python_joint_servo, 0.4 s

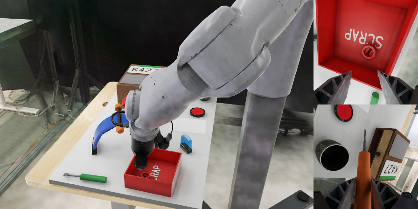R joints -133 33 36 -123 2 17 -51, 193 -405 242, 63 10 -77, 71 34 62, 20. L joints 40 -34 9 -90 55 -18 -25, 348 202 83, 18 -27 -95, -17 94 -30, 40. Camera 131 865 680, 20 -85 -49, -97 -23 0
right.servo_j([-2.320, 0.577, 0.623, -2.147, 0.036, 0.297, -0.883])
right.gripper.move(0.020)
left.servo_j([0.702, -0.599, 0.159, -1.563, 0.956, -0.321, -0.441])
left.gripper.move(0.040)

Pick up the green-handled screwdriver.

right.servo_j([-2.478, 0.591, 0.641, -2.094, -0.339, 0.892, -0.859])
right.gripper.move(0.000)
left.servo_j([0.643, -0.724, 0.161, -1.454, 1.122, -0.227, -0.554])
left.gripper.move(0.034)
